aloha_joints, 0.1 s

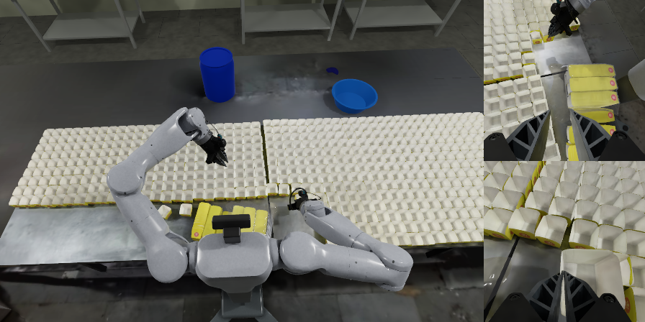R joints 4 13 -41 -132 84 22 -27, 334 -307 128, 61 6 -79, 17 -99 5, 0. L joints -28 -56 22 -78 -59 24 -82, 407 38 384, -23 -48 -84, -96 26 12, 22. Camera -189 -34 1304, 55 0 -84, -4 -100 -2
[-0.497, -0.983, 0.389, -1.364, -1.038, 0.415, -1.425, 0.26, 0.074, 0.225, -0.716, -2.310, 1.459, 0.386, -0.472, 0.00]

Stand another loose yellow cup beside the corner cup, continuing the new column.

[-0.497, -0.983, 0.389, -1.364, -1.038, 0.415, -1.425, 0.27, -0.032, 0.344, -0.730, -2.321, 1.432, 0.343, -0.563, 0.00]
